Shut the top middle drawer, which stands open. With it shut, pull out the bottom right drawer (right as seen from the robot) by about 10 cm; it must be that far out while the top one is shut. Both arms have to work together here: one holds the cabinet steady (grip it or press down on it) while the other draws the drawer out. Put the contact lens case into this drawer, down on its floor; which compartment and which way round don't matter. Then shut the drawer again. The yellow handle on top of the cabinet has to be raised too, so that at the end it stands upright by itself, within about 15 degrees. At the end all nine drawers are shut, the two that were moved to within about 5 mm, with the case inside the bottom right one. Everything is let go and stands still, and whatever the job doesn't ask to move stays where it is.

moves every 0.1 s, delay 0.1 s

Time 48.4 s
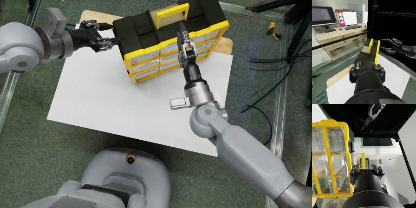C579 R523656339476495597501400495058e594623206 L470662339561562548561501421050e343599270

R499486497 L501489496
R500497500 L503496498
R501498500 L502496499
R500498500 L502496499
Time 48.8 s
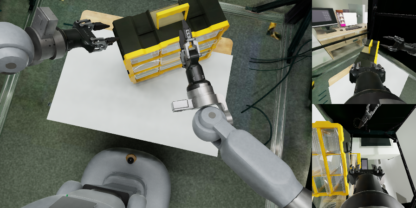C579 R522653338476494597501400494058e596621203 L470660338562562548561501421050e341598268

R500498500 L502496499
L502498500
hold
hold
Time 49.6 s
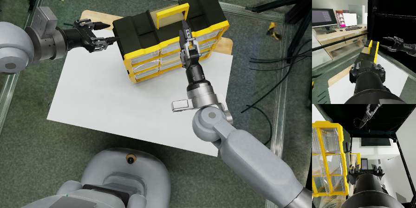C579 R522652338476494597501400494058e596621203 L470660338562561548561500421050e341597268

hold
hold
hold
hold
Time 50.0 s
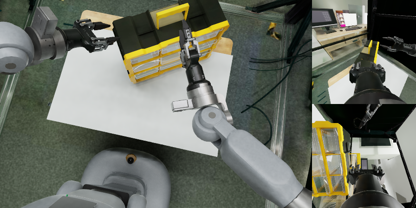C579 R522652338476494597501400494058e596621203 L470660338562561548561500421050e341597268

hold
hold
hold
hold
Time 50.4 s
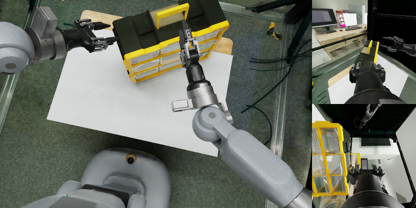C579 R522652338476494597501400494058e596621203 L470660338562561548561500421050e341597268

done
